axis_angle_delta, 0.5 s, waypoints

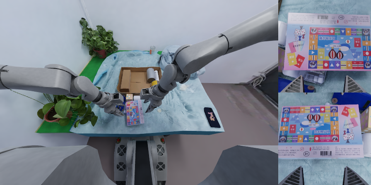R 312 -31 116, 5 26 -96, 99 11 8, 67. L 293 141 97, 12 -35 -93, -99 -12 -8, 68. Base. Head 0 54. Camera 50 26 647, 59 -1 -80, 0 -100 1

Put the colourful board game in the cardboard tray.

right position: -1.2 0.7 -4.5; rotation: 0.08 1.00 0.01 0.6; gripper: 7.0
left position: -0.2 -0.8 -4.0; rotation: -0.66 -0.75 0.01 0.8; gripper: 6.9
base: 0.0 0.0 0.0
head: 0.0 -0.1
